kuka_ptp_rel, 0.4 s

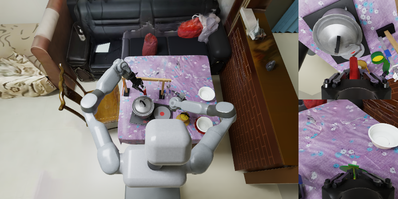R joints 28 49 -91 97 139 21 67, 593 -279 132, 55 -36 -76, -55 -84 0, 7. L joints -35 -63 73 -53 135 12 -86, 561 65 309, -26 -53 -81, 86 -51 6, 23. Camera -101 24 1463, 46 0 -89, 0 -100 0

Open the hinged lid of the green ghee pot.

R: PTP_REL {A1 -0.17, A2 -0.91, A3 0.03, A4 -3.97, A5 0.49, A6 -3.44, A7 -3.22}
R: GRIP(5.8)
L: GRIP(0.0)
